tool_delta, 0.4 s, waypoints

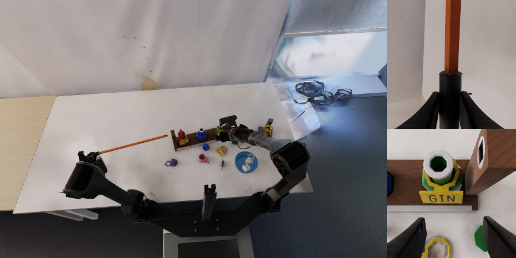R 157 939 527, -13 88 46, 96 -1 28, 57. L -524 912 401, -14 43 89, 12 90 -42, 20. Camera 1031, -2 86 52, 100 3 0

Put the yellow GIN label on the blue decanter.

R516485502499502502501 L500500500500500500480
